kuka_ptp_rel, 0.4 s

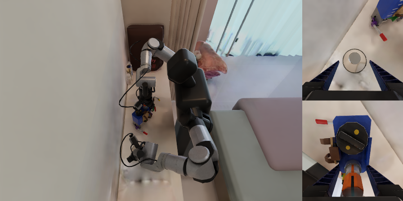R joints 59 -171 -90 -116 -110 71 -50, 278 -32 127, 5 6 -100, 77 -64 0, 76. L joints -36 117 -49 -124 125 34 135, 325 294 98, 31 -42 -85, -82 -58 -1, 103. Camera 231 654 1118, 1 -61 -79, -100 -1 0

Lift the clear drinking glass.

R: PTP_REL {A1 -0.09, A2 0.12, A3 0.01, A4 -0.49, A5 0.22, A6 -0.19, A7 0.13}
R: GRIP(91.1)
L: PTP_REL {A1 1.46, A2 -6.31, A3 1.54, A4 0.84, A5 -10.11, A6 0.42, A7 -8.46}
L: GRIP(91.6)
